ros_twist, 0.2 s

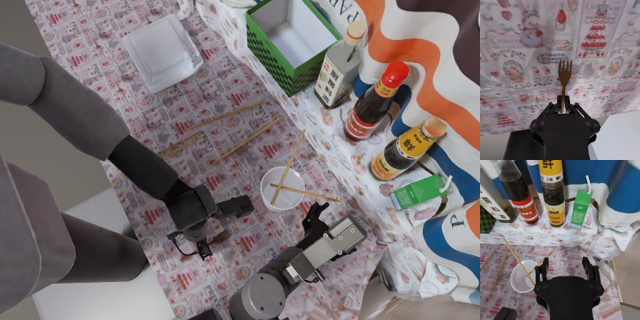R 479 -227 232, 82 12 -55, 13 -99 -1, 72. L 217 -112 15, -13 -17 -98, 0 -98 18, 7. Camera 262 -217 940, 16 26 -95, 86 -50 1

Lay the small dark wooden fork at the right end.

right_twist: {linear: {x: 0.000, y: 0.000, z: 0.000}, angular: {x: 0.00, y: 0.00, z: 0.00}}
right_gripper: {position: 0.072}
left_twist: {linear: {x: -0.001, y: 0.003, z: 0.000}, angular: {x: 0.02, y: -0.01, z: 0.00}}
left_gripper: {position: 0.022}
